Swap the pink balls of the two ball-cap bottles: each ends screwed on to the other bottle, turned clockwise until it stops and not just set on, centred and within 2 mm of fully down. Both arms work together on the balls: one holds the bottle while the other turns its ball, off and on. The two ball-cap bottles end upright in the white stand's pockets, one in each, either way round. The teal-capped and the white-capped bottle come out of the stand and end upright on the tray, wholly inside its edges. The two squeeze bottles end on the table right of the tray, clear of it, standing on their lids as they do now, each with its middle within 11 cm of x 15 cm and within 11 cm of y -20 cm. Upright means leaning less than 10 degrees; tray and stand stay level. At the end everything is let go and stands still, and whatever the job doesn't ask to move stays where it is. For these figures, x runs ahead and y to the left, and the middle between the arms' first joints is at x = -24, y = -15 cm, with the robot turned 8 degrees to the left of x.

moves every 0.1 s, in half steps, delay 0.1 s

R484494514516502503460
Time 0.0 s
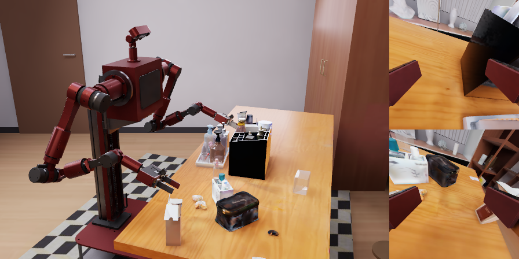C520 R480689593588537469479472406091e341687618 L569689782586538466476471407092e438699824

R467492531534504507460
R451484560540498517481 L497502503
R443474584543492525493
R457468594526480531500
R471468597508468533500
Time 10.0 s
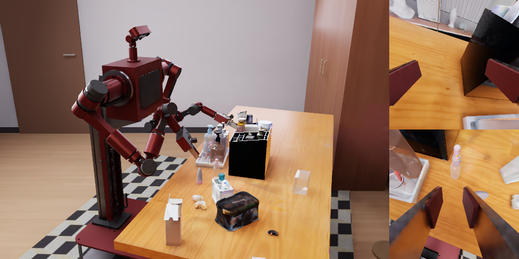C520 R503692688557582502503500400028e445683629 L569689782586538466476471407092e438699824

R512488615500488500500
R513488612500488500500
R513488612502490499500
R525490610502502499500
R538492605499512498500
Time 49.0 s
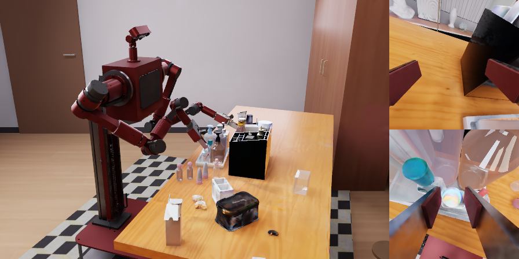C520 R515699734558581501502500400032e444675670 L569689782586538466476471407092e438699825

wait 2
R487478500
R477458500
R468448482498486507506 L497484497502506493460
R461442463498472513506 L492470495503510484460
R470462434495454521500 L480438492508522469479
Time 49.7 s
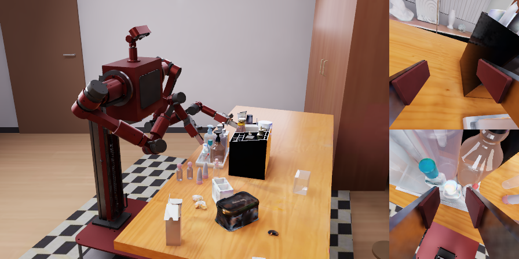C520 R509691731554584505510499400037e446674668 L568687781587534464473473408061e438698829

R478486415491438529500 L471412489513532455490
R472500404487438528500 L458414479512536455500
R460506402485438523500 L449420470509536461500
R450514401481436519500 L430448449505534473500
R443520401476436517500 L414472431501534485500
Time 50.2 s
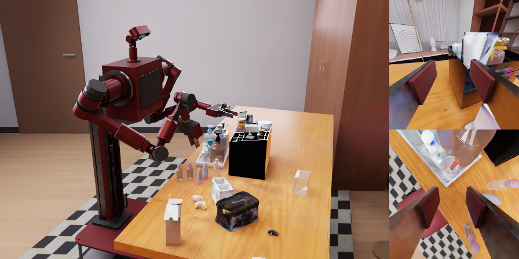C520 R499689708525595517564497423037e455673646 L557665775580507440440497420047e436692856

R441520400476436517500 L403488425497532492500e494474553
R441520400478434516500 L399496420497530497500
R447520413479442514500 L399500415499530498500
R455516423481452513500 L399504415499530498500
R468510448488468509500 L401508414500526500500
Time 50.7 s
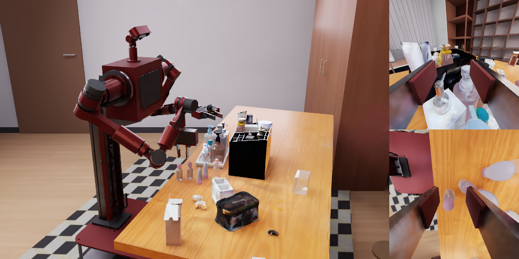C520 R483694683504600505596498474037e457672626 L531663753559501419419500441047e435687866

R483506470493482505500e493506486 L403512414503524501500
R493504486496492501500e491508499 L407518412503524501500e511516477
L409522412503522503500e510520469
L411526411505520502500
L413528412505520502500
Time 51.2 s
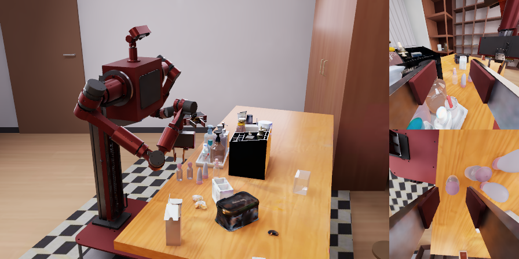C520 R480696677500600500599500486037e457672622 L504668729539504408408500461047e436691860

L424536413508516504500
L434546411510512503500
L445558412511508502500
L454566413514506503500
L456568414512504504500e456508414
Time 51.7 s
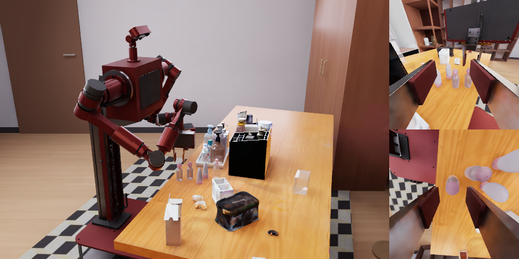C520 R480696677500600500599500486037e457672622 L486681705527515405404500473046e433696843

L459568415512504504500e447502413
L469572432510502505500
L482574449507500502500
Re495506508 L493574469505500502500
Re495506508 L502570482
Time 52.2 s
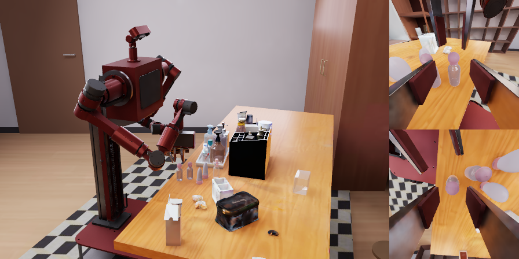C520 R480696676500600500599500486037e457673622 L477702687524525406403501475046e425697826

L502550489
L502528493
L501512497
hold
Le492498495
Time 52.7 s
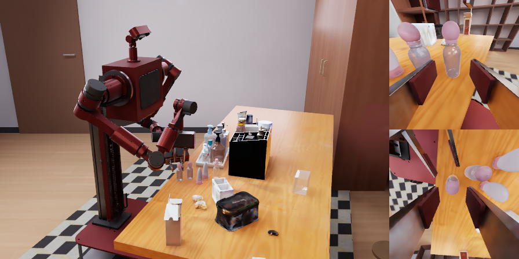C520 R480696676500600500599500486037e456673623 L477711685524526406403500475046e426697825

Le492498495
hold
hold
hold
hold
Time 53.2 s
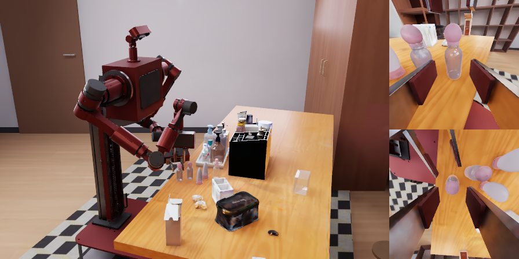C520 R480696676500600500599500486037e456673623 L478711684524525406403500475046e425697824

L503504484
L506506468
R501512502 L509506461
R499524503 L511508460
R498532501 L510506469
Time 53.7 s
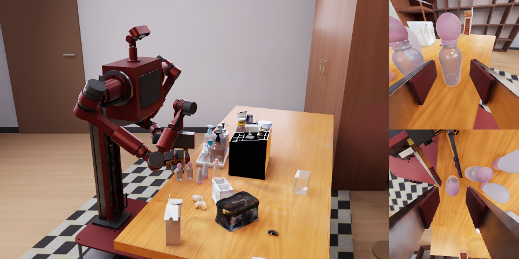C520 R480697677501600500599499486037e455674623 L479713678524526406403500475046e426698819

R500536500 L506504481
R500528500 L503502490
R500518500
R500508500 L500498500502500499460
L500498500502500499460e492498495
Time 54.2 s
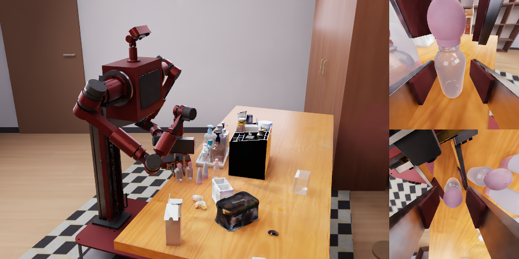C520 R480704677501600500599499486037e452677621 L480714674524526406403500475038e427698814

L500500500500500500471
L500500500500500500471
L500500500500500500471
hold
hold
R500500500500500500462
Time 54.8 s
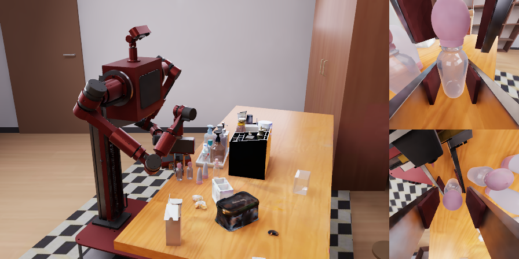C520 R480704677501600500599499486037e452677621 L480713674524526406403501475029e427698814

R500500500500500500462
R500500500500500500478
R500500500500500500478
R500500500500500500478
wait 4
R500500500500486500490
R500500500500474500490
R500498500500448500490
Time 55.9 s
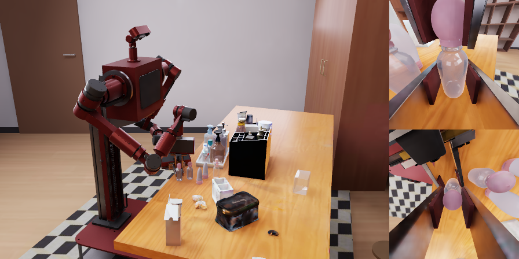C520 R479704677500600500600500493023e453676620 L480714674524526406403501475029e427698814

R500498500500424500490
R501498497500416500490
R501496497500412500490
R502494499500412500490e515482488
R502494499500412500490e509490495
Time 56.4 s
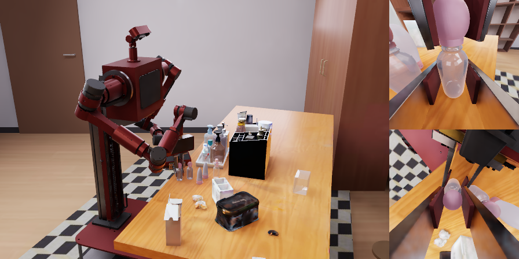C520 R479704677500600500576500565023e459668613 L480713674524526406403500475029e427698814

R500494500500414500490
R500490500500414500490
R502474499500432500490 Le489496493
R502460499500454500490e511494517 Le487496494
R512468468500478500490e488514502
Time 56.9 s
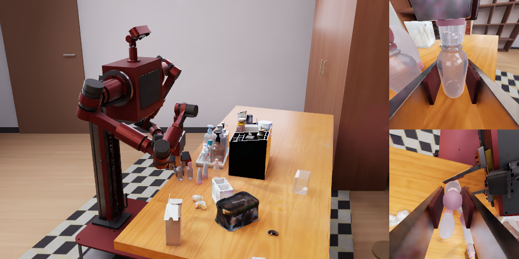C520 R479699676500600500511500599023e463662608 L481713674524525406403501475029e426697813

R518484438
R524502413 L500500500500500500517
R530514400 L500500500500500500517
R525536417e449528448 L500500500500500500509
R517554441e443542472
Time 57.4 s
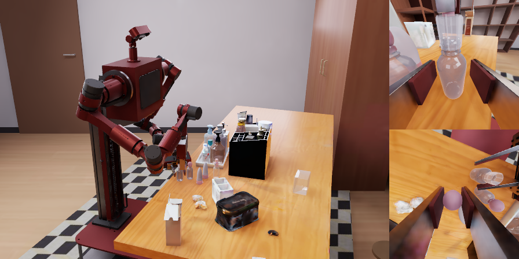C520 R486699658500600500504500600023e457663597 L480713674524525406403500475047e425697813

R505576473
R501592491
R499580498 L497498510
R497562499e464536511 L497494520e483496512
R497538499e471530515 L489490540e475492532
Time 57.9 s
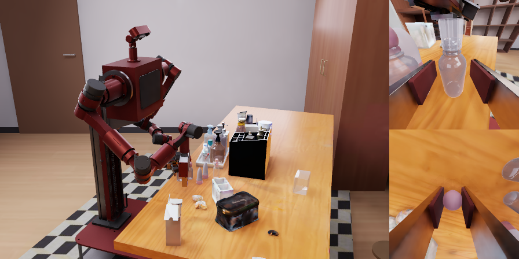C520 R487718652500600500505500600023e446672593 L480712675524525406403501475047e425697814

R496520501 L485486559
R501508502 L508492550
L534496535
L552496522
Re491510510 L560500514
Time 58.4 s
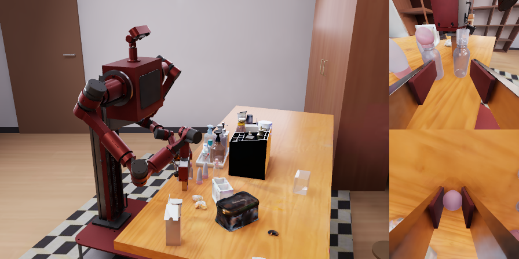C520 R487722652500600500505500600023e442676595 L483710687524525406403500475047e425697824

Re491512512 L543500508
L525500506
L511498502
Le494498494
Le492498495
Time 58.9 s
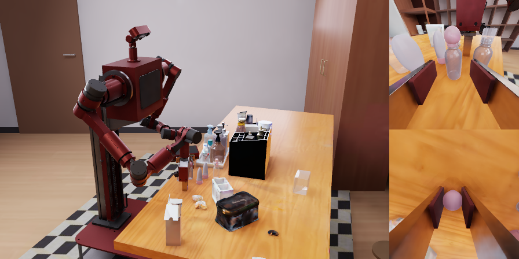C520 R487722652500600500505500600023e441677596 L491710689524525406403501475047e434699826

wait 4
R500502500
R499504498
R500504500
R500500500
R500500500
hold
R500498500
hold
hold
R500498500500500500514
R500498500500500500513
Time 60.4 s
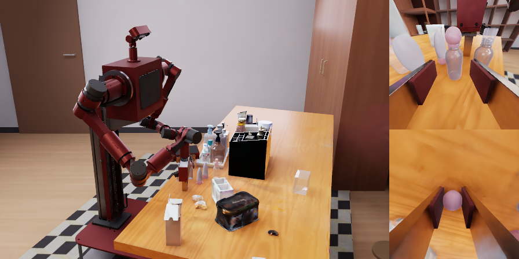C520 R487722652500600500505500600026e441677596 L492710689524525406403501475047e434699825

hold
hold
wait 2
R500484500
R500470500
R500438500
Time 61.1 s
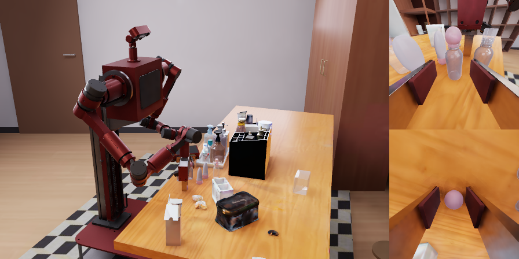C520 R487721652500600500505500600036e442676596 L492710689524525406403501475047e434699825

R500410500
R503400503
R503396503500504500500
R506436523500538500500
R511476543499568498500e514518576
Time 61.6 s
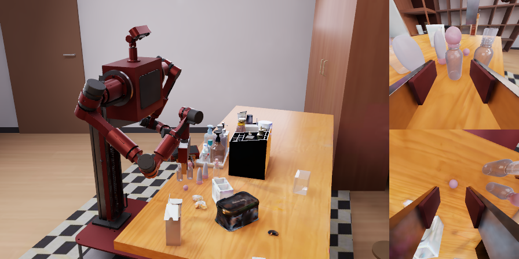C520 R488697653500600500513500599036e452670601 L492710689524525406403501475047e434699825

R513492553500580500500e505526585
R510498556500584500500
R510500556500584500500
R511500555502584499500
R511500555502584499500
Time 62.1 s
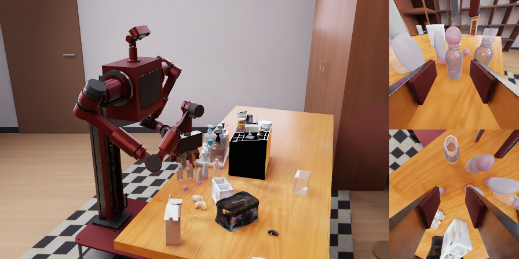C520 R491695666500600500580500559036e455674622 L492710689524525406403501475047e434699825

R509500554500584500500
R509500548500572500500e500500559
R509500542500562500500e500498547
R506498528500540500500
R502500516501522502500
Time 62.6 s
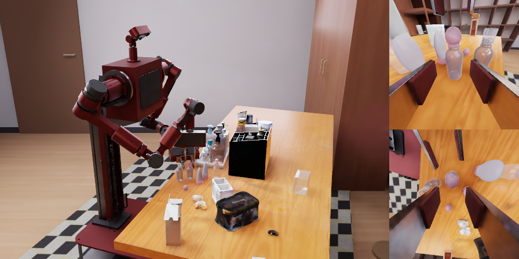C520 R493695679500600500600500494036e454676639 L492710689524525406403501475047e434699825

R501500508500512500500
hold
hold
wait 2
L503506484
L504512471
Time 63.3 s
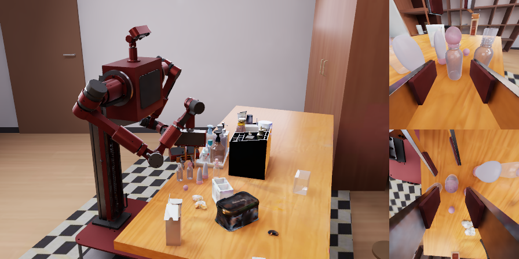C520 R494695680500600500599500486036e453676642 L491711688524526406403500475047e434699825

R499512503 L507512461
R496522508 L512510457
R496532506 L509506467
R497538503 L505504479
R498528501 L503502490
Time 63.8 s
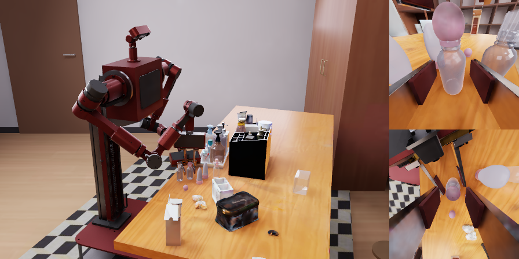C520 R493700682500600500599500486036e451678642 L493714679524526406403500475047e436700817

R500518500
R500510500 L500500500500500500460
L500500500500500500460
L500500500500500500471
L500500500500500500471
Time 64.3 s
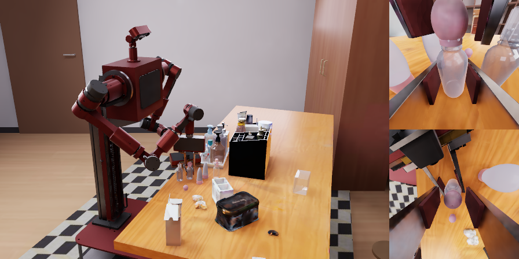C520 R493704682500600500599500486036e449680641 L493714679524526406403500475029e436700816

L500500500500500500471
hold
hold
R500500500500500500464
R500500500500500500464
R500500500500500500477
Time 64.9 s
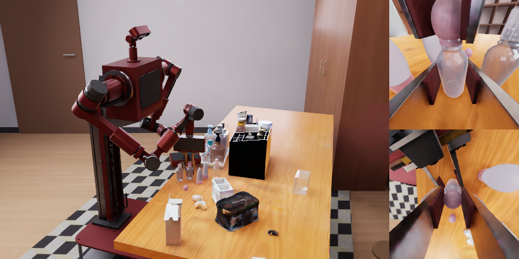C520 R493704682500600500599500486023e449680641 L493714679524526406403500475029e436700816

R500500500500500500478
R500500500500500500478
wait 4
R500500500500486500490
R500498500500472500490
R502498499500444500490
R500500500500420500490
R501498497500414500490
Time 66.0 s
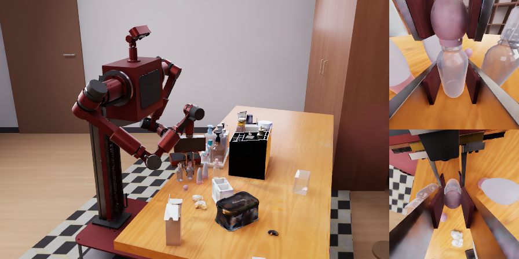C520 R493704682500600500598500520023e451678637 L493714679524526406403500475029e436700816

R501496497500410500490
R502494499500408500490
R502494499500410500490
R501490497500410500490
R502486499500410500490
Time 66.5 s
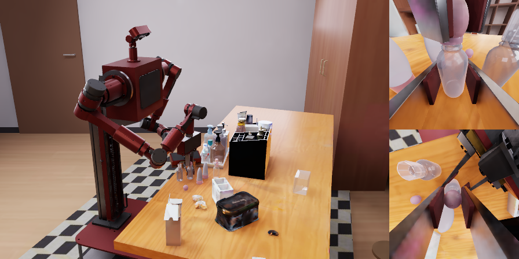C520 R492703681499600500545500589023e458671626 L494714679524525406403500475029e436700816

R502470499500438500490
R501452497500466500490
R485466495500484500490
R471484491e481524511
R461496486e471536513 L500500500500500500517e491498493
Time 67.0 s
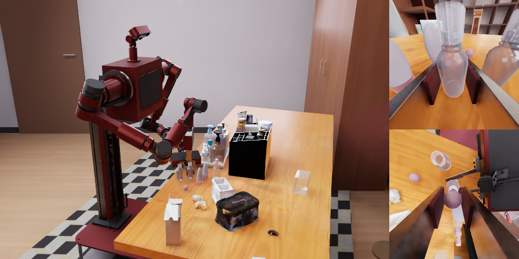C520 R491695680500600500505500600023e464665622 L494714679524525406403500475029e436700816

R457502486 L500500500500500500517e489498493
R462502488 L500500500500500500509
R466502489
R476502494
R486500497
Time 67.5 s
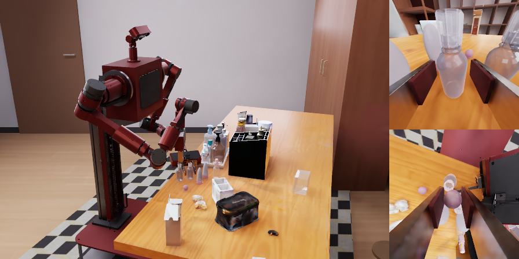C520 R481695678500600500504500600023e458671623 L494713678524525406403501475047e435700815

R495500498 L497498510
L494494519
Re494508506 L489490540
Re493508509 L486486556
L467490538
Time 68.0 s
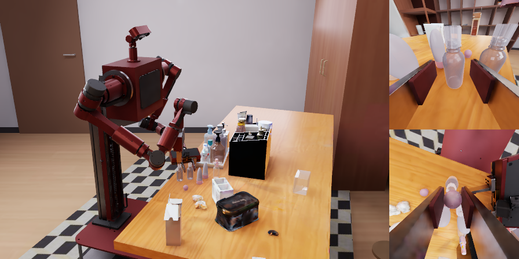C520 R480695677500600500505500600023e457672623 L493711684524525406403501475047e432699819

L450494516
L444498497
L443500484
L459500485
L476500492e462486484
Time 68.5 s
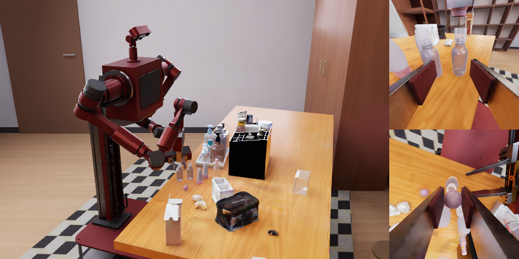C520 R480695677500600500505500600023e457673623 L479711686524526406403501476047e421696823

L488500496e477492489
hold
hold
hold
L504502492
L507504483
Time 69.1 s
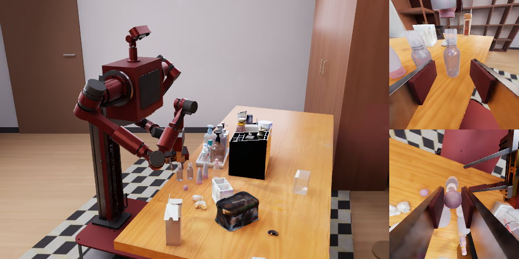C520 R480695677500600500505500600023e457673624 L477711685524526406403501475047e417694820

L511506471
L514508461
L512508462
L511508464
L508504474
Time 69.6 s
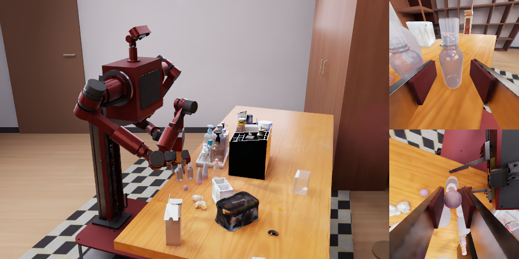C520 R480695677500600500505500600023e457673624 L479713677524526406403501476047e419695813

L505502485
L502502493
hold
L500500500500500500460
L500500500500500500460
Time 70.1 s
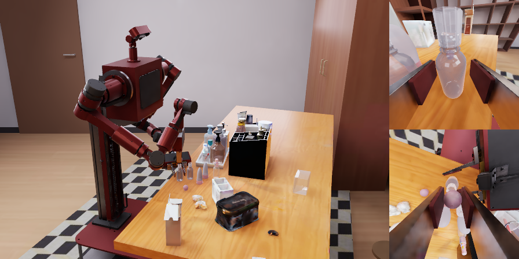C520 R480695677500600500505500600023e457673624 L480714674524526406403501476038e421695810

L500500500500500500471
L500500500500500500471
L500500500500500500471
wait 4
R497510497
R494522494
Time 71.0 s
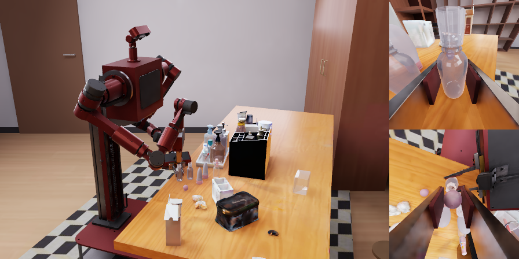C520 R479695677500600500505500600023e456673623 L480714674524526406403501476029e421695810

R495528498
R497532499
R497524499
R499516498
R500508500
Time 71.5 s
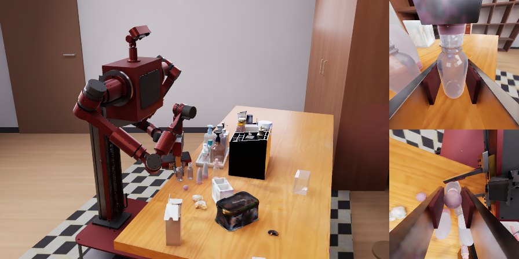C520 R479702676500600500505500600023e453676621 L480714674524526406403501476029e421695810

hold
hold
hold
R500502500500518500490
R500506500499534498490
R498506501500536500490
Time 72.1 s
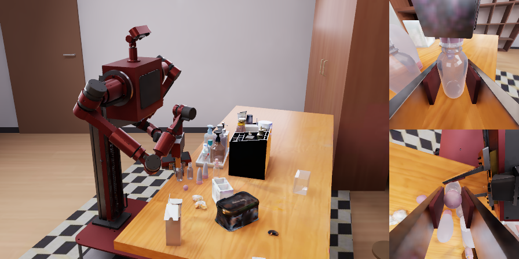C520 R479703676500600500514500599023e451677622 L480714674524526406403501476029e421695810

R500504500500538500490
R500502500500538500490
R498502501500536500490
R499502503500540500490
R498502501500544500490
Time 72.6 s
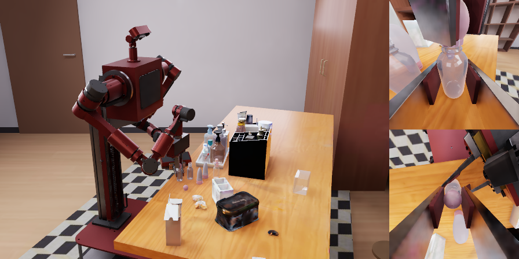C520 R479703677501600500549500587023e448681626 L480714674524526406403501476029e421695810

R500502500500554500490e491508512
R500500500500564500490e490508514
R500500500500566500490
R498502501500566500490
R498500501500566500490
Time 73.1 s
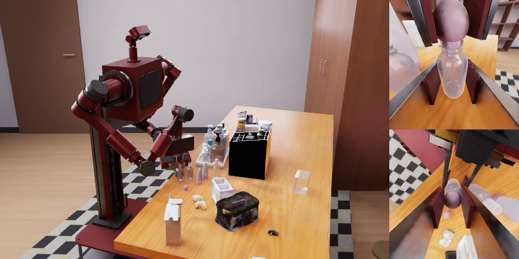C520 R479704677501600500589499546023e444684632 L480714674524526406403501476029e421695810

R498500501500566500490
R498502501501566502490e488508519
R498502501501566502490e489506517
R497500499500564500490
R497500499500566500490
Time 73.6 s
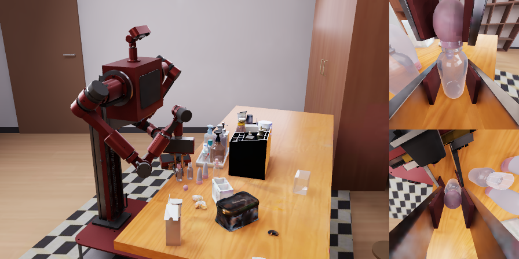C520 R479704677501600501599499483023e440686639 L480714674523526406403501476030e421695810

R500500500500500500490
R500500500500500500490
R501498496500522500490
R500498500500506500490
hold
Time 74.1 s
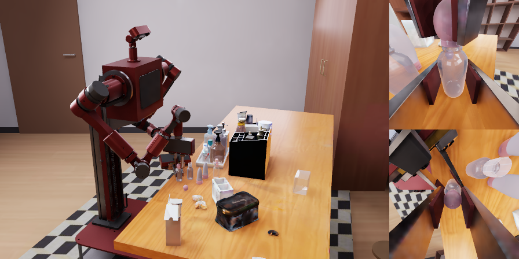C520 R479704677501600501594499465023e438687642 L480714674523526406403501476029e421695810

hold
L500500500501500502517
L500500500501500502517
L503498501500500500509
hold
hold
